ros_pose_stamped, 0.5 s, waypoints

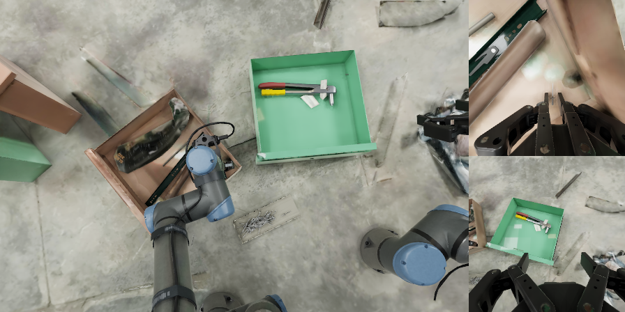R 372 -363 433, 51 0 -86, 0 -100 1, 87. L 463 139 22, -3 -7 -100, -15 -99 7, 18. Camera 360 113 1027, 13 -5 -99, -36 -93 0
right_pose: {position: {x: 0.3721, y: -0.3630, z: 0.4329}, orientation: {x: 0.965, y: 0.003, z: 0.262, w: 0.003}}
right_gripper: {position: 0.0871}
left_pose: {position: {x: 0.4626, y: 0.1389, z: 0.0219}, orientation: {x: 0.997, y: -0.073, z: -0.012, w: 0.036}}
left_gripper: {position: 0.0182}

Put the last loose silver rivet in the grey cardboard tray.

left_pose: {position: {x: 0.4637, y: 0.1385, z: 0.0289}, orientation: {x: 0.997, y: -0.073, z: -0.013, w: 0.036}}
left_gripper: {position: 0.0001}
